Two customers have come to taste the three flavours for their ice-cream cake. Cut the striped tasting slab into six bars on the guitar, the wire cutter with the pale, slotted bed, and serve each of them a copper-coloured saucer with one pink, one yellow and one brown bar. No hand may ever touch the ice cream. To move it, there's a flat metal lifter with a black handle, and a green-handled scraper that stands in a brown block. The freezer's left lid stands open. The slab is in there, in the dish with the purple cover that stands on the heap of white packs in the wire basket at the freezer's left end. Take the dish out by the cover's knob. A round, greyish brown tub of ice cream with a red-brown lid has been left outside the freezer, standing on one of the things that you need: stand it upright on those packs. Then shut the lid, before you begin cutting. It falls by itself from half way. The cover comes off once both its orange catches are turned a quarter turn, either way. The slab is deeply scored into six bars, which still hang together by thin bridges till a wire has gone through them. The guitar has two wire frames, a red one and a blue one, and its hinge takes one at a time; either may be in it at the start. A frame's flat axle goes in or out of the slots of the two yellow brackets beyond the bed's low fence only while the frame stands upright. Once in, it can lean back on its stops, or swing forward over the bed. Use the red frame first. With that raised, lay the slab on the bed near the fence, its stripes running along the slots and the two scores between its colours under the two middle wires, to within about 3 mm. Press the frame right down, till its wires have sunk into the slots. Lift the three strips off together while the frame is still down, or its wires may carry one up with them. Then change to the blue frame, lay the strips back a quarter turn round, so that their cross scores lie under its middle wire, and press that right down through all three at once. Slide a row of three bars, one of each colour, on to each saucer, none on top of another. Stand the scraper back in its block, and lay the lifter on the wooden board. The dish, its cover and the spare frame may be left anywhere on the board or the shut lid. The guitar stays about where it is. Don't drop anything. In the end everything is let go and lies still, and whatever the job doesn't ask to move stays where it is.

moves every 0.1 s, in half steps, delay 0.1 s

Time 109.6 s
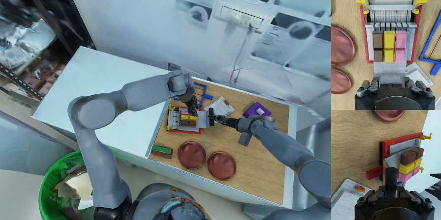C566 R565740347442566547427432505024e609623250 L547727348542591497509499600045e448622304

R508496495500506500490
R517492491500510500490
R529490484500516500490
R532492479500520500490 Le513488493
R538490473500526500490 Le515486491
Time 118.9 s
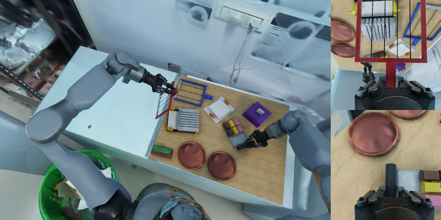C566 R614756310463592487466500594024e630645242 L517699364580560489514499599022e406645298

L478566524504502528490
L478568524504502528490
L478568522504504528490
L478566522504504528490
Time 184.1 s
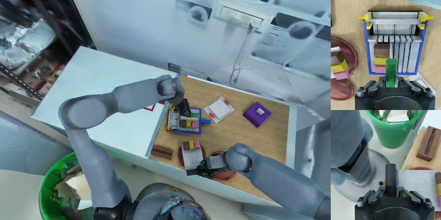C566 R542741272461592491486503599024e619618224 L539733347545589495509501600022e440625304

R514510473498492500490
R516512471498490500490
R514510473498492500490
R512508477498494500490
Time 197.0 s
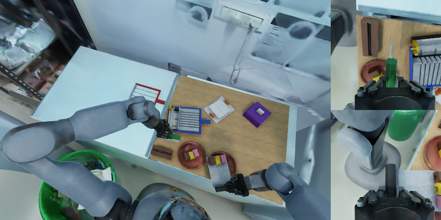C566 R576742254461592490486505599024e625624189 L511729314544589490521501598022e412618279

R536514471e494500478 L462518453498506500490
R523510482e493496489 L473512466
R517506489500498500490 L480512474500504500490
R515506491 L480510476
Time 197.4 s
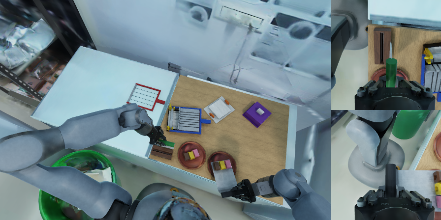C566 R582744249461591489483505598024e625625184 L504732307544589488524501597022e405621274

R513506489 L482510475
R509504491498498500490 L486508479
R507502493 L489508483500502502490
R506502496 L491506487
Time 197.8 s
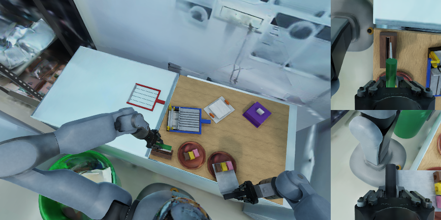C566 R585745247461591488482505598024e624626183 L500734304544589488525501597022e402622271

R507504493 L495504492e492508501
R507504493 L500502496e492510503
R507504493 L502500496
R507504493500498500490 L500502496
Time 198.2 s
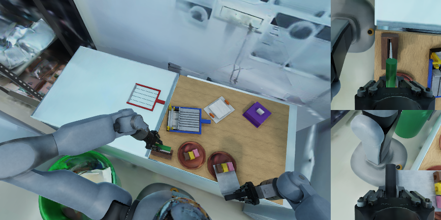C566 R586746246461591488482505598024e624626182 L500734303543589488525501597022e401623270

R508504495 L500502496
R504502498 L500502496
L500502496
hold
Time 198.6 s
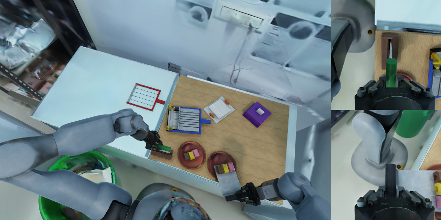C566 R587746246462592488481505598024e625626183 L500734303543589488525501597022e400623270

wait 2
R500498506490500499490 L500512498500502500490
R499496514480500496490 L498522496500504498490
R498496520477500494490 L500530496
R498496518476498496490 L500536498
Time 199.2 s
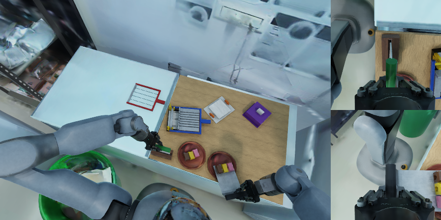C566 R587745247463591479481515597024e626625190 L500737302543589487527501596022e400625272

R499490514480498496490 L500540498
R503486514484500495490e476468570 L500540498
R501482512484500495490e467464567 L500524498498500500524
R503482510484500495490 L498508498498500500524
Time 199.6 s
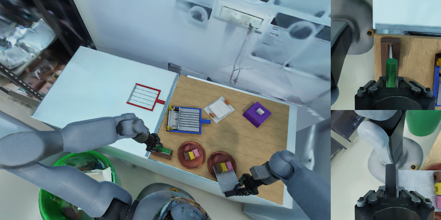C566 R586742250465587466481529594024e624621206 L500744302543589487528501596023e401627276

R501482510484500495490 L500500500500500500521
R501482510484500495490e465476563 L500500504500500500506
R500486504488500497490e464474551 L487474507
R504492498490500497490 L473446512
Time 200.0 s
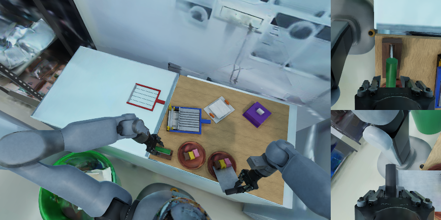C566 R586738252467584457482539590024e618616217 L499744301543589485528502596045e401627276

R503494494492500499490 L474442520
R503496490 L474444520
R503496484496500498490e471478508 L471438516
R502496480e465474513 L473442518
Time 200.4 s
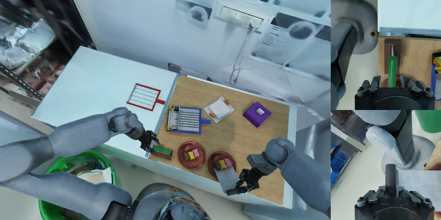C566 R586737250468582453482543588024e615614220 L493733302543589485529503596045e397625266

R504494476 L485470515
R503492470 L495492510
R505484465504500502490 L498498504
R505480463506500501490e472472454 L498498504
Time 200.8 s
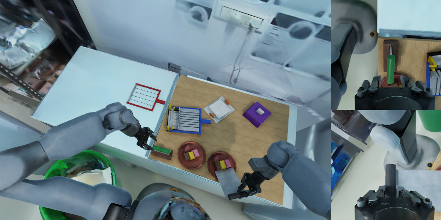C566 R588735246468582453483544588024e611610218 L491727304543589486528502596045e396624261

R502486476e462470479 L498498504
R502486482502500500490 L498498504
R500484482504500502490 L498500504
R500484482506500501490 L498500504
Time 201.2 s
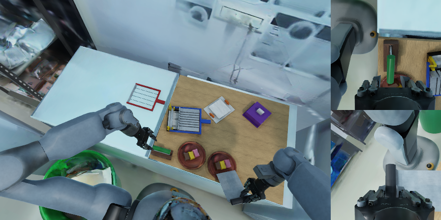C566 R588732241468584456482540590024e606606211 L491727304543589486528502596045e396624261

R501488484e467478487
R499490488e462476501
R501492490502500500490
R501494490
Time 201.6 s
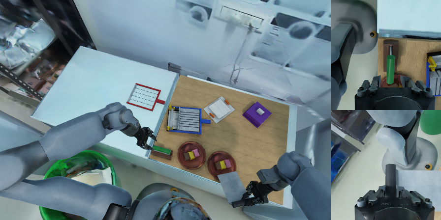C566 R589729239467585458482537591024e602603207 L491727304543589486528502596045e396624261

R501494490e481490492
R499494490502500500490e480488496
R500494494
R500498494
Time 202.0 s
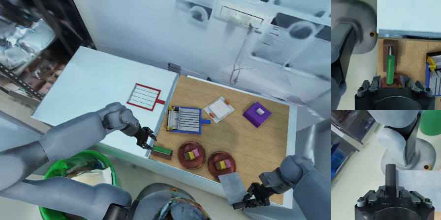C566 R589728238467586460482535592024e600602205 L491727304543589486528502596045e396624261

R500500496
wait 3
R519508514508508501490
R539514531518518502490
R548518540522522502490
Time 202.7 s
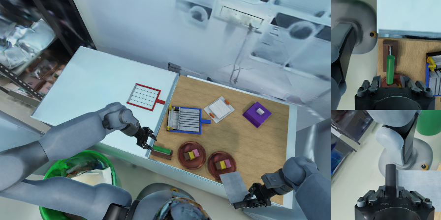C566 R591729239465587465485532594024e601602203 L491727305543589486528502596045e396624261

R548520540520520502490
R547526538518520502490
R547530538518520500490e545534466
R543534535516520501490e545538466
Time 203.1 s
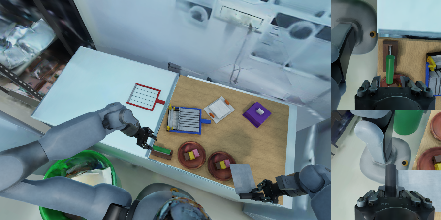C566 R601734247460590483499517598024e608607197 L491727305543589486528502596045e396624261

R541536535516518501490
R541542529514518499490
R538544527512518497490
R534546521510514497490
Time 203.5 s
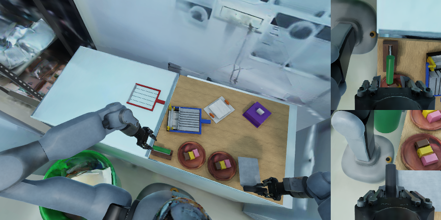C566 R609742254459591499511506599024e615613193 L491727305543589486528502596045e396624261

R532546519510512499490e533534491
R521542510506510500490e530530496
R512536505502506500490
R504532502
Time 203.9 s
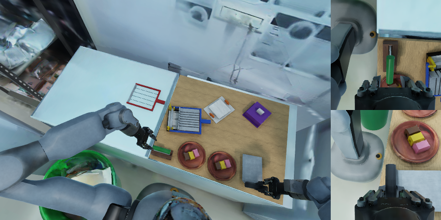C566 R614751258460592508519500598024e621619192 L491727305543589486528502596045e396624261

R502532500
R500518502500500500524
R500506502500500500524
R502502502500500500520
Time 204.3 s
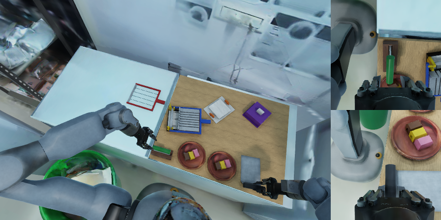C566 R614755258460591508519500598034e624622193 L491727305543589486528502596045e396624261

R502502500500502500506
hold
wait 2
R516464497
R530428494
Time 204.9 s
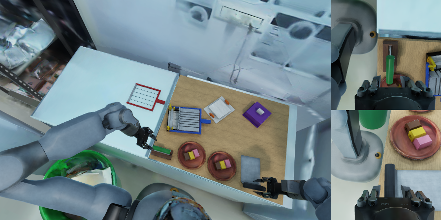C566 R615754257460591508520500598046e623621193 L491727305543589486528502596045e396624261

R546410498
R544412496
R530448499
R514484501e501504486
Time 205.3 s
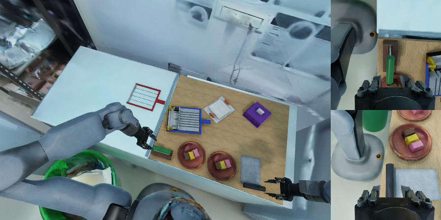C566 R621738256460591508520500598046e617615189 L491727305543589486528502596045e396624261

Re507508489
hold
hold
hold
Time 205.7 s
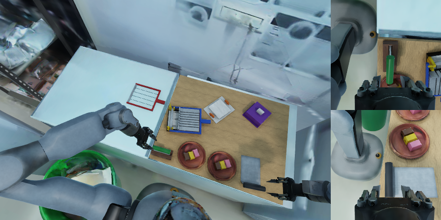C566 R622737256460591508520500598046e616616187 L491727305543589486528502596045e396624261

hold
hold
hold
hold
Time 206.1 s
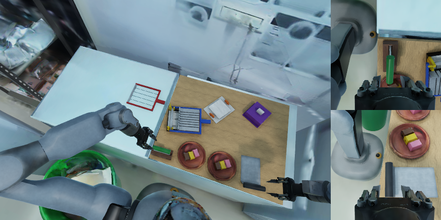C566 R622737256460591508520500598046e616616187 L491727305543589486528502596045e396624261

hold
hold
hold
hold
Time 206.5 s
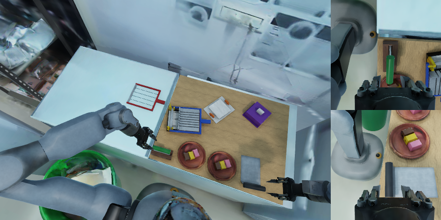C566 R622737256460591508520500598046e616616187 L491727305543589486528502596045e396624261

hold
hold
hold
hold
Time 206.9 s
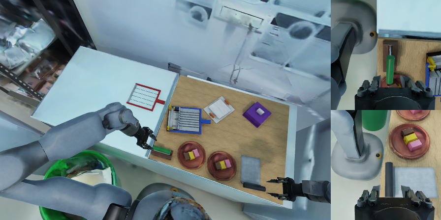C566 R622737256460591508520500598046e616616187 L491727305543589486528502596045e396624261

done
